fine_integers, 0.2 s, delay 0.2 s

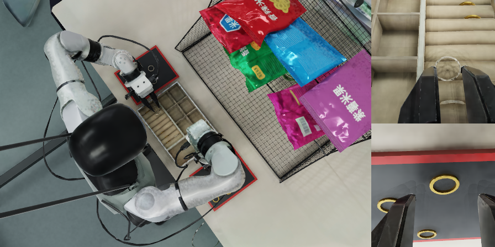R 209 -148 28, 5 -37 -93, 100 -2 6, 37. L 172 98 43, -1 -87 -50, -100 1 0, 14. Camera 74 -173 1220, 12 15 -98, 79 -61 0
20863,-14788,2848,20200,19621,-3253,3660,17157,9777,4251,15761,-15861,9110,1366

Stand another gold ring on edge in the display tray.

20636,-14854,1597,20242,19611,-3279,3742,17257,9486,4481,14834,-19245,8240,1461
